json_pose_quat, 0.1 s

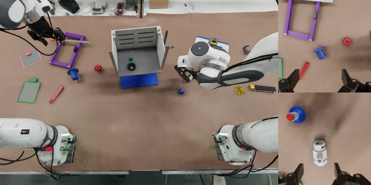R 390 -311 95, 16 -23 -96, 82 57 0, 62. L 437 453 332, 0 0 -100, 1 -100 0, 83. Camera -51 23 935, 35 0 -94, 0 -100 -1
{"right": {"position": [0.390, -0.311, 0.095], "rotation": [0.124, 0.459, 0.877, -0.065], "gripper": 0.062}, "left": {"position": [0.437, 0.453, 0.332], "rotation": [0.002, -1.000, -0.004, 0.000], "gripper": 0.083}}

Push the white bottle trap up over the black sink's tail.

{"right": {"position": [0.390, -0.313, 0.088], "rotation": [0.116, 0.453, 0.882, -0.060]}, "left": {"position": [0.436, 0.453, 0.332], "gripper": 0.082}}
